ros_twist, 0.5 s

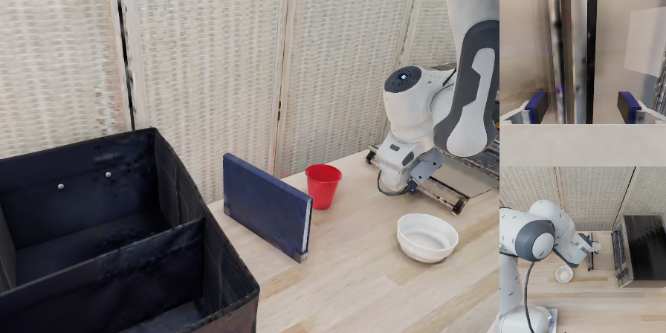R 404 -307 42, -1 -50 -87, 0 -87 50, 79. Camera -93 517 560, 72 -48 -50, -54 -84 3

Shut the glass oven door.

twist: {linear: {x: 0.000, y: -0.022, z: -0.010}, angular: {x: 0.00, y: 0.00, z: 0.00}}
gripper: {position: 0.080}
